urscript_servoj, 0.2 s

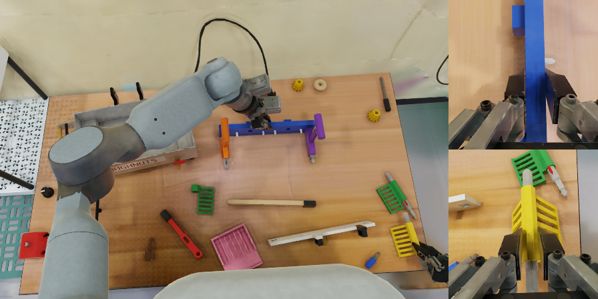R joints 50 -67 -101 109 37 -19 -43, 180 -482 53, 69 18 -70, 8 -98 -17, 16. L joints -6 -79 56 -58 -28 32 51, 549 -139 40, 0 -50 -87, -100 0 0, 16. Camera 101 26 965, 38 -2 -92, -6 -100 0
servoj([0.8725, -1.1770, -1.7684, 1.9093, 0.6447, -0.3327, -0.7590]) # right
rq_move(216) # right
servoj([-0.0972, -1.3829, 0.9748, -1.0060, -0.4815, 0.5664, 0.8866]) # left
rq_move(215) # left

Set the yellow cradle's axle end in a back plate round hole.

servoj([0.8725, -1.1771, -1.7691, 1.9089, 0.6439, -0.3301, -0.7600]) # right
rq_move(255) # right
rq_move(255) # left
